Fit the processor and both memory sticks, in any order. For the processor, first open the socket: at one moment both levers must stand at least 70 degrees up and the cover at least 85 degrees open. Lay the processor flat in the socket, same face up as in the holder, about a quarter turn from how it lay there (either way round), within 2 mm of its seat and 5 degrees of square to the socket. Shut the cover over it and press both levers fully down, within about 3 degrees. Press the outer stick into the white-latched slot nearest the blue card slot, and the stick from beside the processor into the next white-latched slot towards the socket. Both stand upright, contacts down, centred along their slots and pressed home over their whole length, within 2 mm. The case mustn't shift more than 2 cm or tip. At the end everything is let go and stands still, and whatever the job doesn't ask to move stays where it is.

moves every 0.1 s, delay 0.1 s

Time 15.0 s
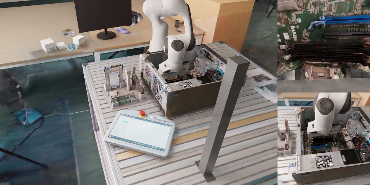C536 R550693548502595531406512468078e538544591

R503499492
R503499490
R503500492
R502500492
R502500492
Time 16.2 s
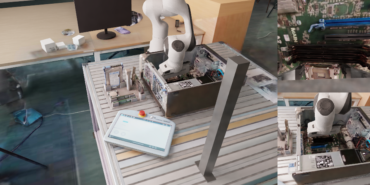C536 R551692547502595532406512469078e538544591

R502500493
R502500493
R502500493
R502499492
R502497492
R502495492
R503493492
R503491492
R503488492
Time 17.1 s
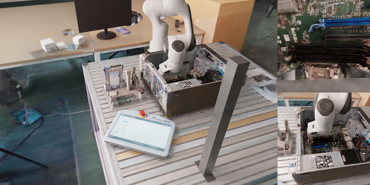C536 R551692547501594533406512469078e538544590

R503485493
R504481493
R505477494
R506473494
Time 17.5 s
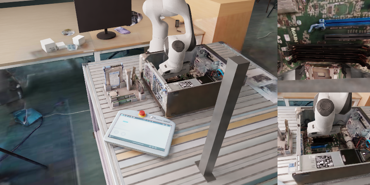C536 R551692547501594534406512469078e538544591

R508470495
R509468496497499499500
R511468497497499499500
R513468498496500499500
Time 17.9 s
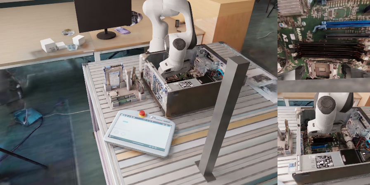C536 R551688547500594535406512468078e538542594

R512473497496500498500
R511477497496500498500
R509482496496500498500
R509485496497500498500
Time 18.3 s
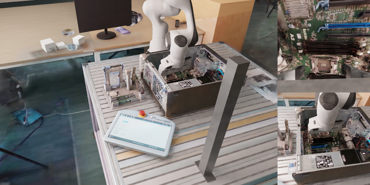C536 R552684548500594534406511468078e539540597

R508486496497500498500
R508486496497500498500
R508486496497500498500
R508486496497500498500
R508486496497500498500
R508486496497500498500
R508486496497500498500
R508486496497500498500
R508486496497500498500
R508486496497500498500
R505489499497500498500
R503492503497500498500
R502492505497500498500
R501492507497500498500
R494496505497500498500
R489499504497500498500
R486501503497500498500
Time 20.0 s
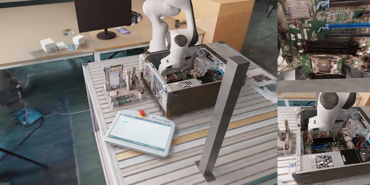C536 R552684548500594534406511468078e539540597

R486504502498500498500
R489508503
R490510504
R490509503
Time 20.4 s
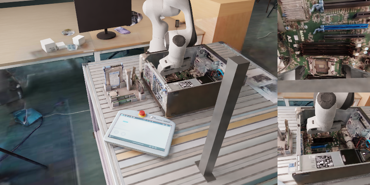C536 R550685547500595532405511469078e538540596

R492507501
R494505498
R496504496499498498500
R496504497499498498500
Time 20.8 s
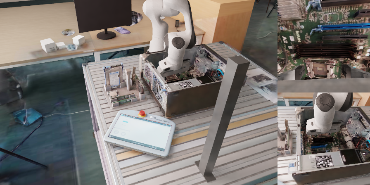C536 R549687546500595532405511470078e538542594

R496503500
R495502503
R495501505
R496500505
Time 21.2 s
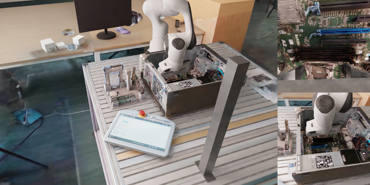C536 R549688544501595532406511469078e538543593

R496500506
R498500506
R500499505
R502499504
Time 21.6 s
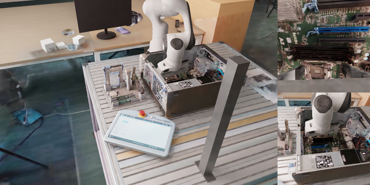C536 R548689544501595532406512468078e537543593

R503498502
R503497501
R502497501
R501497500
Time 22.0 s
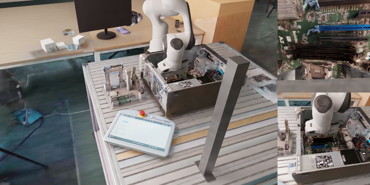C536 R548689545501595532406512467078e537543593

R500497500
R500497500
R500498501
hold
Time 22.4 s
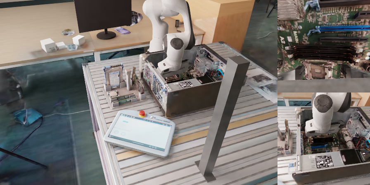C536 R548688545501595531406512467078e537542593

hold
hold
hold
hold
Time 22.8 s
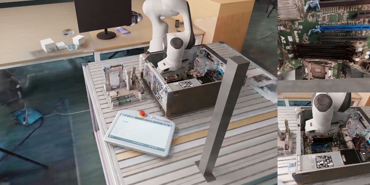C536 R548688545502595531406512468078e537542594

hold
R504500501
R507500502
R509498503
R510496503
R510491503
R511487504
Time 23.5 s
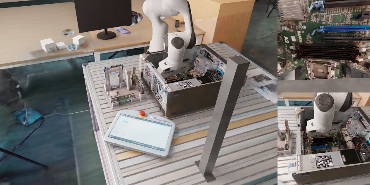C536 R550688546502595531406513467078e537542594

R512482505
R515479507
R519478508
R522478509
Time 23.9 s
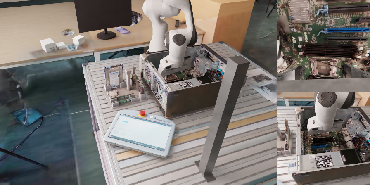C536 R552683546503595530406513467078e538539598

R526480511
R527482512
R528484513
R528486513
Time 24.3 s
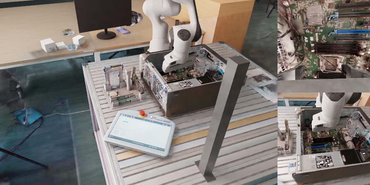C536 R559678548503595530407513467078e540537603

R522490511
R521493510
R518495509502501502500
R518496508502501502500
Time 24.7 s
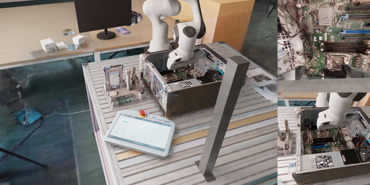C536 R565675550503595530407513466078e542535606

R517497507502501502500
R514497506
R512498505
R512498505
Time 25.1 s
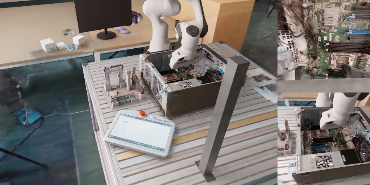C536 R569675552502595530407513466078e543535607

R512498505
R514498505
R511498505
R509498504
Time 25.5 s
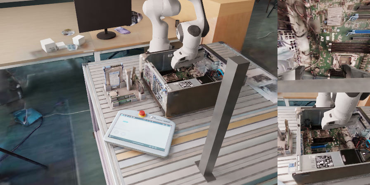C536 R571675553502595530407513466078e543535607

R506499503
R505499502
R505499502
R504499502
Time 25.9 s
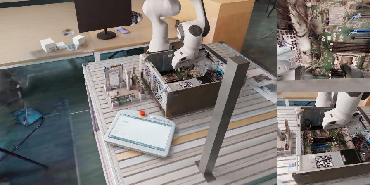C536 R572675553502595531407513467078e544535607

R503499500
R501499499
R499499497
R499499497
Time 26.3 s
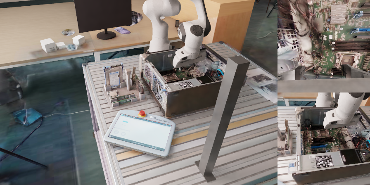C536 R573675554501595532406512467078e544535608

R498500498
hold
hold
hold
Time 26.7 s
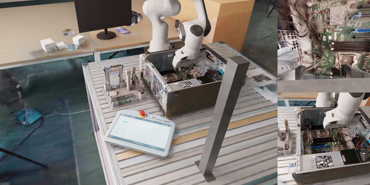C536 R573674553501595532406512468078e544535608

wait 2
R489501511499500504500
R477502521497500509500
R468502529496500513500
R461504531494500515475
R458506528492500515475
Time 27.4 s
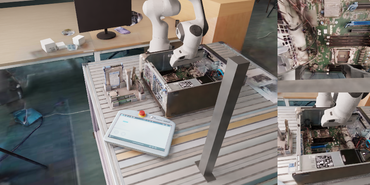C536 R567675558493594532405504468072e544534609

R457508524491500514487
R458514521492500512496
R462518518492500510490
R469519514494500507492
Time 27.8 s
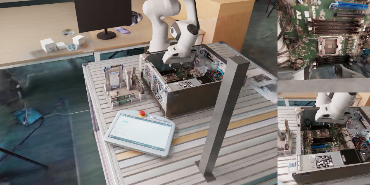C536 R554678564478594527406488467040e542533612

R477522510495500504507
R484524506497501501500
R489525504
R492525503
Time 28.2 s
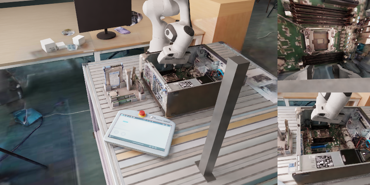C536 R546682567472593523408480467038e541534610

R495521502
R497519501
R500518499
R501517498
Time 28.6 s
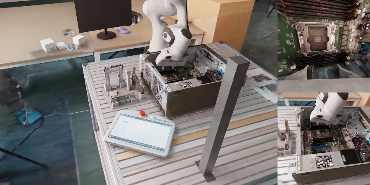C536 R544686568472593523407480468038e540535606

R502515498
R502515497
R503514497
R503513497
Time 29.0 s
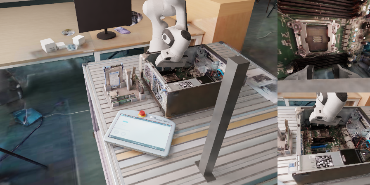C536 R543689568472593523407480468038e540537603

R503513498
R503511498
R504510498
R504509497
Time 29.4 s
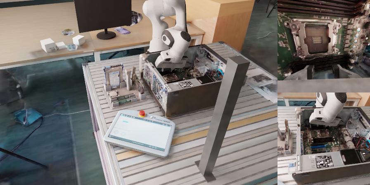C536 R543690568472593523407480468038e540538601

R504508497
R504508498
R504508498
R503507499
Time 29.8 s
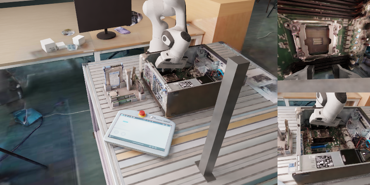C536 R544691568472593523407480468038e540538600

R501505499
R500503499
hold
hold
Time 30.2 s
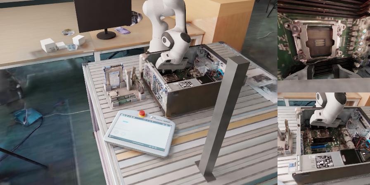C536 R545692568474594523407481468038e540539598

hold
R500498501
R500498501
R501498501
R501498501
R501498501
R501498501
R501498499
R502498496
R503498494
R503498492
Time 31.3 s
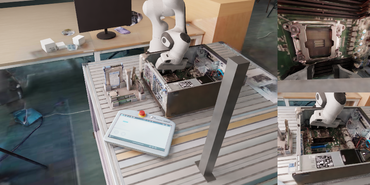C536 R544692567474594522407482469038e540539598

R502498492
R503498492
R503498492
R503498492
R503498492
R503498492
R503498492
R503498492
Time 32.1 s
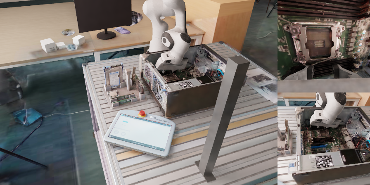C536 R545692567473594523407481469038e540539598

R503499491
R503499491
R503499491
R503499491
R503499491
R503499491
R503499491
R503497491
R503496491
R502494491
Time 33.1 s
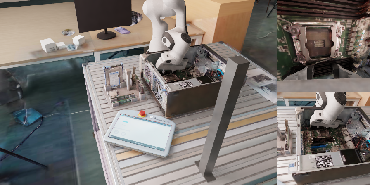C536 R545692567473593524407481469038e540539598

R502493491
R502491491
R502489492
R501487491
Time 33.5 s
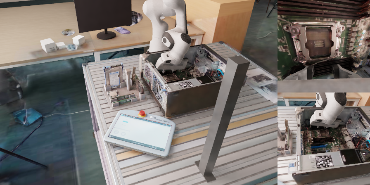C536 R545692567473593524407481469038e540539598

R501485491
R500484491497499499500
R499483491497499499500
R498482491497499499500
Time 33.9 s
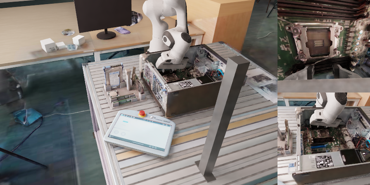C536 R544690567473593525407481468038e540538600

R497481491497499499500
R496481491497499499500
R495482491497500499500
R496485492497500499500
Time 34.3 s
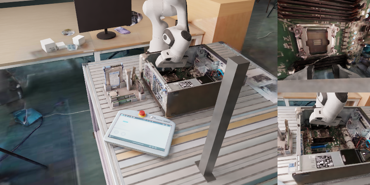C536 R544687567473593525407481468038e540537603

R497488492497500499500
R498490492497500499500
R498492493497500499500
R499493493
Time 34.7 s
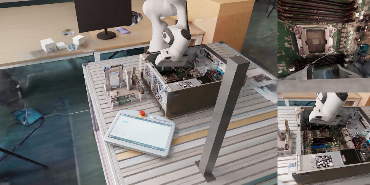C536 R543686566473593524407481468038e539536605

R499493493
R499493493
R499493493
R499493493
R499493493
R499493493
R499493493
R499493493
R499493493
R497493497
R496493502
R495493505
R494494508
R500497509498500499512
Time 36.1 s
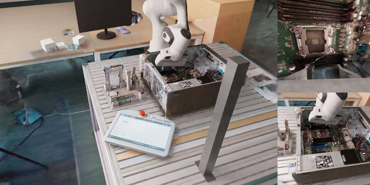C536 R543685566473593524407481468038e539535606

R506501510498499499512
R511505510499499499509
R513508511
R513510511
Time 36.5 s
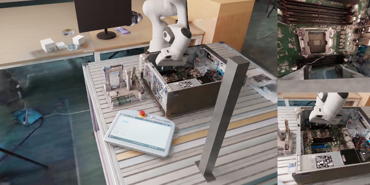C536 R545685566473594522407481468049e540535607

R510511511
R507511508
R505511504
R505510500
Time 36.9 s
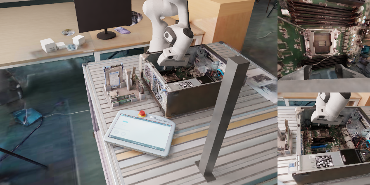C536 R547685566473594522407481467049e540535606

R505510499
R505509501
R503509504
R502508506
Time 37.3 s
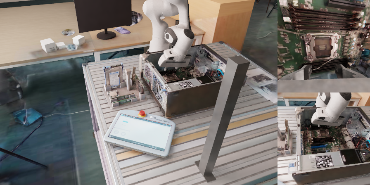C536 R548686564474594521407481467049e541536604

R501507508
R501507509
R501506509
R501506508
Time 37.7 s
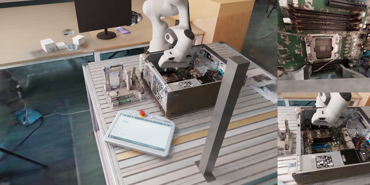C536 R549687564474594521407482467049e541537603

R499504506
R498502504
R497500502
R497499501
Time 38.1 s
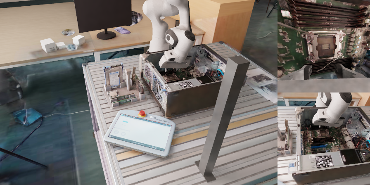C536 R549688565473594523407481468049e541537602

R498499500
hold
hold
hold
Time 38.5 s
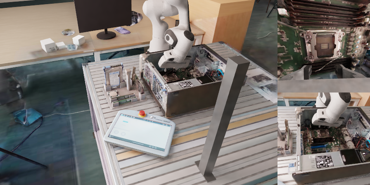C536 R549688566473594523407481468049e541537602

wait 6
R496498499
R493498498
R491498497
R490497497
R490494497
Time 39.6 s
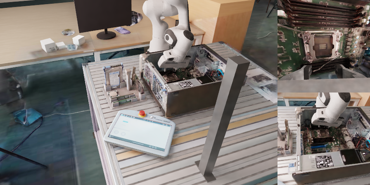C536 R548688565473594522407481468049e541537603

R491492498
R490489498501499500493
R488486498501499500493
R486484498502499500486
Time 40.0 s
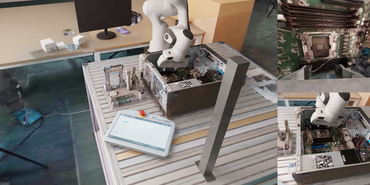C536 R547686564473594521407480469042e540536604

R484482498
R483482498503499499487
R483483499503499499495
R481487499503499499488
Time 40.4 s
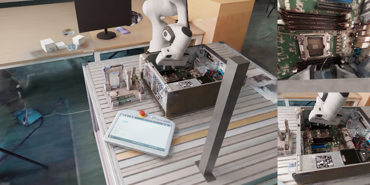C536 R544682563473594520407480469025e539534608

R481492499503499499500
R483495499504499499500
R484498499504499499500
R485499499504499500500
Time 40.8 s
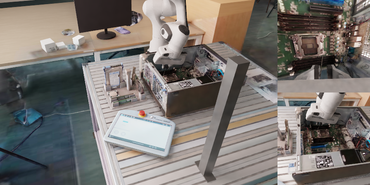C536 R540680561473594519407480469014e538533611

R485500498503499500500
R487500498503499500500
R487500497503498500500
R487500497503498500500
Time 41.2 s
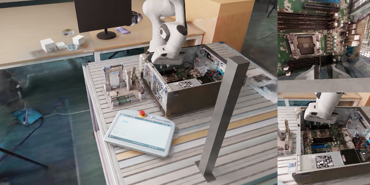C536 R537680561474594520407480470014e538533611

R489500497503498500500
R490500497503498500500
R492500497503498500500
R493500497503497500500
